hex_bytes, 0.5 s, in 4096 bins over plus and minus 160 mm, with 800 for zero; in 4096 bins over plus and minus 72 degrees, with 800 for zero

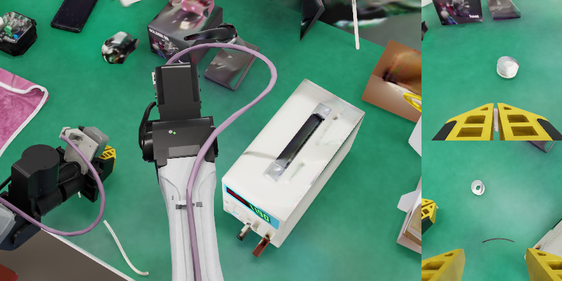R -50 738 408, -8 86 51, 99 0 16, 52. L -195 879 453, 56 40 72, 79 0 -62, 3. Camera 947, 0 88 48, 100 0 0

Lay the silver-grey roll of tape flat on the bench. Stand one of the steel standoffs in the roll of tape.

32FEA61916C3805A3173061D8B58AA7E07B5807FFF
